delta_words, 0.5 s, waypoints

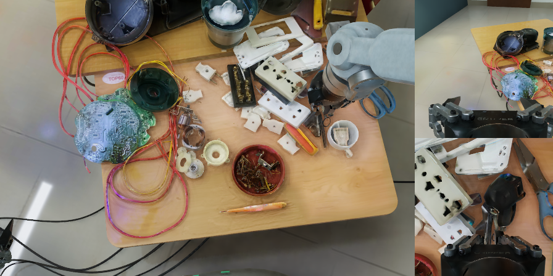R 240 1046 369, 0 100 0, 99 0 14, 17. L -359 825 120, 7 59 80, 99 4 -11, 104. Camera 1073, 0 96 29, 100 0 0

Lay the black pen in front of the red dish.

R right 2 down 7 away 1 tipaway 0 close 1
